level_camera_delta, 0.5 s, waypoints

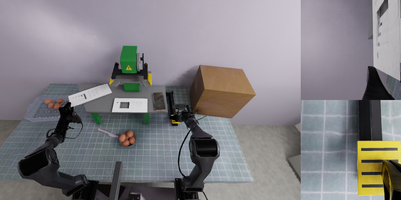R 223 808 485, -1 88 47, 100 1 2, 0. L -505 685 492, -8 -1 100, -1 100 1, 33. Camera 893, 2 78 63, 100 -3 0

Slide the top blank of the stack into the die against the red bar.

R500500500 L497505502499499499501
